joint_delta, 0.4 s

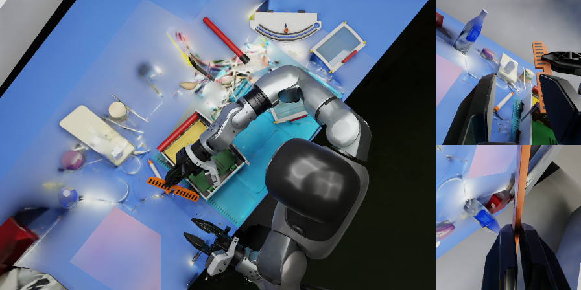R joints -76 -29 65 0 -63 -14 19, 285 132 152, 28 86 -43, -46 52 72, 4. L joints 33 46 -33 -25 -39 -59 18, 179 189 138, 100 4 6, 1 -87 49, 37. Camera 130 154 1206, 10 -15 -98, -84 -55 0

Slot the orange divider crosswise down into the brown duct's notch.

R462459465425631495692496 L501500500500500499500501
